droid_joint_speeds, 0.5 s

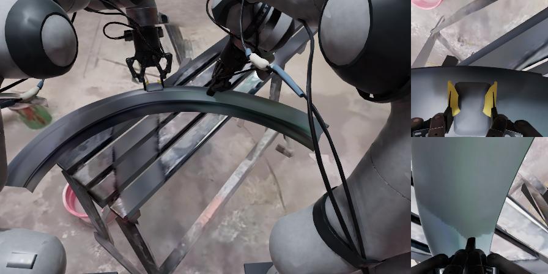R joints -1 6 9 -127 33 129 77, 521 -110 1005, -5 44 -90, -100 0 5, 0. L joints -5 39 -14 -76 -4 90 -30, 574 66 986, -46 -9 -89, 21 -98 -1, 52. Camera -132 -25 1602, 62 -7 -78, -7 -100 4

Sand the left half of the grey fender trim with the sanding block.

[0.00, 0.00, 0.00, 0.00, 0.00, 0.00, 0.00, 1.00, 0.11, -0.26, 0.02, -0.39, -0.08, 0.21, 0.06, 0.88]
